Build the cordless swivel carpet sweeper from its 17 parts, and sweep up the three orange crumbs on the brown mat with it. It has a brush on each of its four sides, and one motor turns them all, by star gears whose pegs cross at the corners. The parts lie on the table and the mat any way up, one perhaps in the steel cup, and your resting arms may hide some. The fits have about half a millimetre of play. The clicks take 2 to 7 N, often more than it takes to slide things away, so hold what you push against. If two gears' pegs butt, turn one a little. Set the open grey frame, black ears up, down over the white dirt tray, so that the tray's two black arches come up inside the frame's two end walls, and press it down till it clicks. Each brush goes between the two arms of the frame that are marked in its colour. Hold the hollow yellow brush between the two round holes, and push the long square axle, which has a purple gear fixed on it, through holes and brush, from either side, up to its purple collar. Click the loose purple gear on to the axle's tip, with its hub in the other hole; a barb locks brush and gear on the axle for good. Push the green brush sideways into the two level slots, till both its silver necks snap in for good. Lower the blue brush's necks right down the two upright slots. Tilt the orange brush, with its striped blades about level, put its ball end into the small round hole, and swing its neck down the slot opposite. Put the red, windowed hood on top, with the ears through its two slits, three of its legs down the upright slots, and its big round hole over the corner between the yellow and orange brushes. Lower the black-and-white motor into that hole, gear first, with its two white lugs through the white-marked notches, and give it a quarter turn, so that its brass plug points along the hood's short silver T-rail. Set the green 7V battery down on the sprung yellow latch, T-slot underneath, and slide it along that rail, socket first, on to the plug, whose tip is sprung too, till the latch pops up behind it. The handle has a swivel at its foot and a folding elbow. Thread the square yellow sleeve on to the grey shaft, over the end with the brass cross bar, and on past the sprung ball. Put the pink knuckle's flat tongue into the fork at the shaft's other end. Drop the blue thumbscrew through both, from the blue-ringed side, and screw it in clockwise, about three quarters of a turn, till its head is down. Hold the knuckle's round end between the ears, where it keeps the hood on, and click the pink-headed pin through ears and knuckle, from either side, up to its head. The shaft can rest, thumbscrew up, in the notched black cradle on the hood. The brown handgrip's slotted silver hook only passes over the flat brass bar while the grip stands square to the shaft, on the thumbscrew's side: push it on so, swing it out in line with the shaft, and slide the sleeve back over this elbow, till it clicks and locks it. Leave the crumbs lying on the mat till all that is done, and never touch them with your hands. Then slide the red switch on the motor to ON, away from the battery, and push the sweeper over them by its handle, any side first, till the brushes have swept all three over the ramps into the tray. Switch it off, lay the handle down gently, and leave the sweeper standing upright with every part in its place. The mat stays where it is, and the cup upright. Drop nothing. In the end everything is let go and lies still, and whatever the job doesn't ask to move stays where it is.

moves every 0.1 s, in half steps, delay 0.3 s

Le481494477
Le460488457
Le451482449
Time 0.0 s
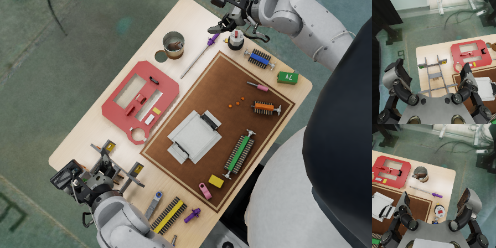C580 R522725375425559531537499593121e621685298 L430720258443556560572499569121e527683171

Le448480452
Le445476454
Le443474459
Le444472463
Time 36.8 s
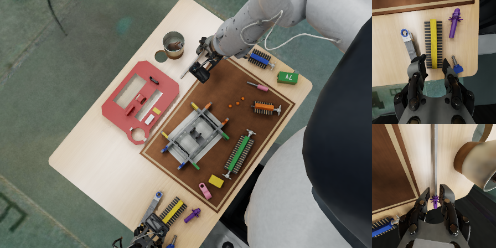C580 R516772363468592520427462557022e554639338 L478768212540581543575499434036e459637173

R492514499
R493514501
R494508499500500500478
R497504497500500500478
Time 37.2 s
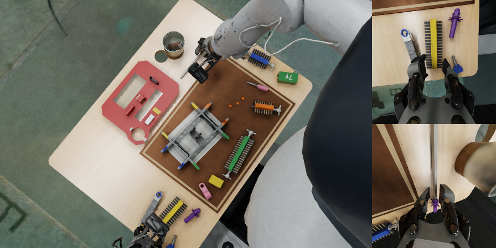C580 R515775364468592520427462557022e554643336 L478768212540581543575499434036e459637173

R499502496500500500490
R499500496500500500492
R499500496500500500492
R499500496500500500492
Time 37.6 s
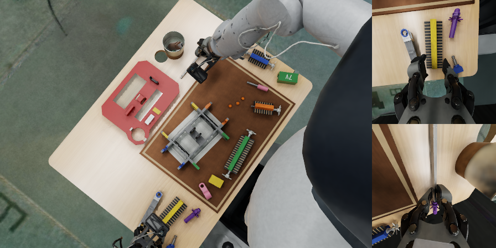C580 R514776364468592520427462557009e554645336 L478768212540581543575499434036e459637173

hold
hold
hold
hold
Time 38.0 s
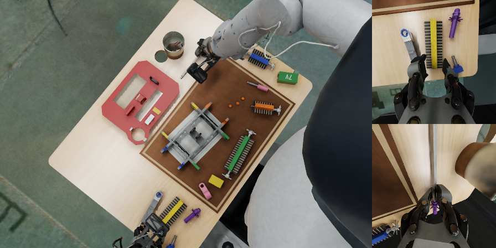C580 R514776364467592521427461557009e554645336 L478768212540581543575499434036e459637173

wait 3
R499492486
R499482473
R495482453
R491488445
R494496445
R499496457
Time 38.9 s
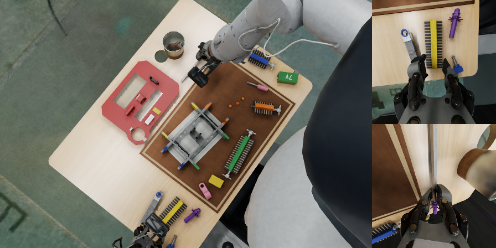C580 R515775359468592521427462557009e553642336 L478768212540581543575499434036e459637173

R502496468
R501498473
R501498479
R500498484
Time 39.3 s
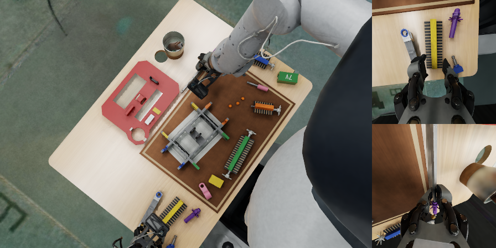C580 R515774349468592520427462557009e550640334 L478768212540581543575499434036e459637173

R498498488
R498496491
R497500493
R498506494
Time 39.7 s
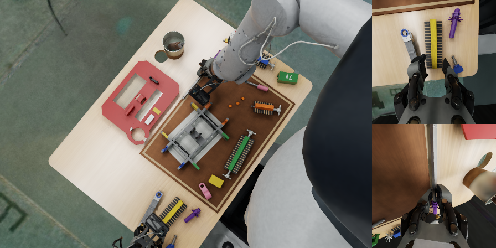C580 R516774344468593520427462557009e549640333 L478768212540581543575499434036e459637173

R499510496
R500506497
hold
R498500504
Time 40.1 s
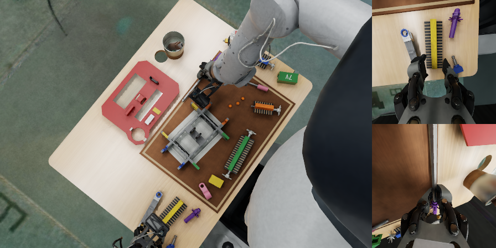C580 R516775342468592520427462557008e549640333 L478768212540581543575499434036e459637173

R498500504
R498500504
R498500504
R498500504
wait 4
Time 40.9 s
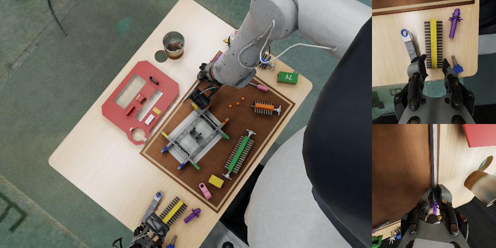C580 R516775342468592520427462557008e549641332 L478768212540581543575499434036e459637173

R501500502500500500516
R501500502500500500516
R501500502500500500513
hold
R503502497
R503502497
R505502496
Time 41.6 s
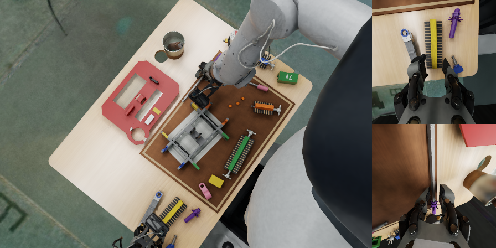C580 R515775342467592521427461557022e549641333 L478768212540581543575499434036e459637173

R505502496
R505502496
R505502496
R505502496
R505502496
R505502496
R505502496
R505502496
R505502496
R505502496
R505502496
R505502496
R505502496
R513482494
R522462490
R530458514496498501500
R537466537491496502500
R548476556490498503506
R544484554491498505506
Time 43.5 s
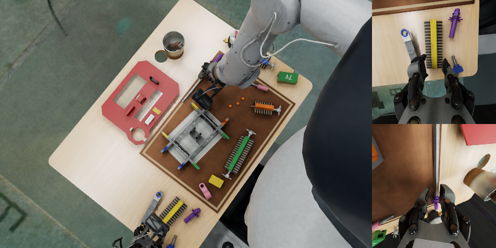C580 R518772340467592520427462557023e549638334 L478768212540581543575499434036e459637173

R539488551493498503500
R522494531
R517494527498500501500
R515494521496498501500
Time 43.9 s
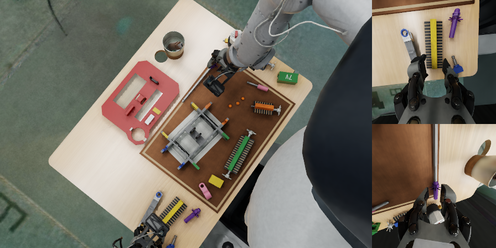C580 R527767349464592511426464557028e555632341 L478768212540581543575499434036e459637173

R520494528
R515494524498500501500
R511494517497498503500
R510496515
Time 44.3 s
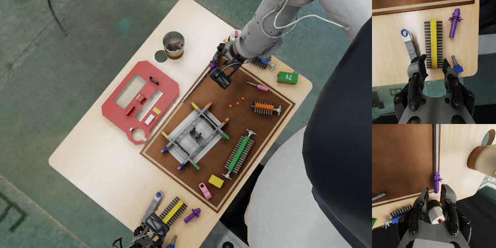C580 R531766354463592508426465558028e559631344 L478768212540581543575499434036e459637173

R508496516
R509496514498500501500
R510496515
R507496512497500500500
